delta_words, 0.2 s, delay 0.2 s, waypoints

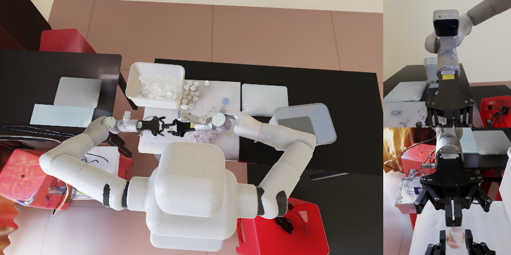R -79 1083 340, -88 47 4, 4 0 100, 27. L -97 1040 337, 99 -12 -4, -4 1 -100, 2. Camera 1219, 1 95 30, 100 -2 0

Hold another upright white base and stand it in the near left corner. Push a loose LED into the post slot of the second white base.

R right 0 tipaway 0 close 15 L left 3 down 7 near 1 tipleft 1 close 2
